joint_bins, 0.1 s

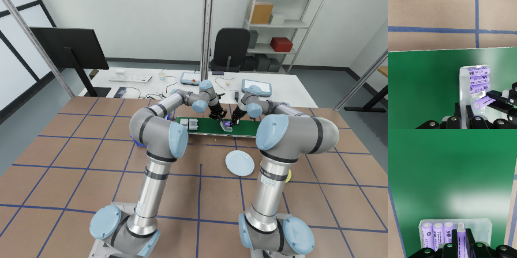R joints 87 -60 88 -118 -76 88, 668 -207 105, 1 25 -97, -100 2 0, 13. L joints -110 -135 -63 -63 66 -21, 678 -130 134, -1 -42 -91, -2 -91 42, 9. Camera -115 29 936, 66 3 -75, 6 -100 2

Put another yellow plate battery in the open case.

128 128 128 128 128 128 77 128 128 128 128 128 128 1
